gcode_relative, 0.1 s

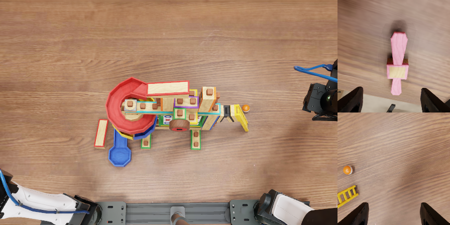R 270 -355 220, 28 -9 -95, -32 -95 0, 49. L 106 554 79, -23 -6 -97, 30 -95 -1, 55. Camera 26 42 910, 31 -2 -95, -1 -100 2

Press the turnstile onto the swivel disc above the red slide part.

T1 G91 G1 X0.0 Y0.0 Z0.0 A0.0 B0.0 C0.0 S49.1
T2 G91 G1 X-1.2 Y-0.4 Z-2.9 A0.0 B-0.1 C-0.2 S55.7
